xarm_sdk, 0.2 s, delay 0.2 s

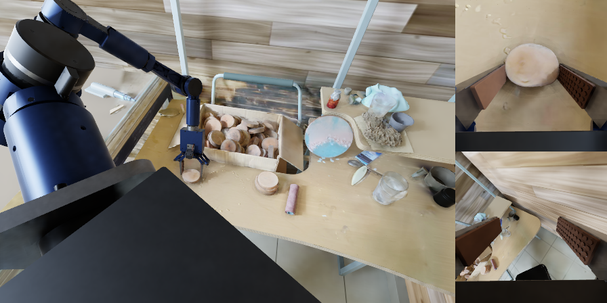R 325 -510 480, 77 -1 -64, -35 -84 -40, 75. L 267 458 17, -41 -27 -87, -55 84 0, 69. Base. Head 42 50. Camera 8 42 720, 48 43 -77, 67 -74 0
right.set_servo_cartesian([325.4, -509.6, 479.7, -147.7, -40.8, -44.9])
right.set_gripper_position(850)
left.set_servo_cartesian([266.9, 458.0, 17.1, 179.9, -29.4, -146.9])
left.set_gripper_position(778)
base.move(0.0, 0.0, 0.0)
head.move(41.9, 49.9)

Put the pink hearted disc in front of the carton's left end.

left.set_servo_cartesian([268.4, 458.5, 11.4, 180.1, -29.6, -147.0])
left.set_gripper_position(850)
head.move(41.8, 49.9)
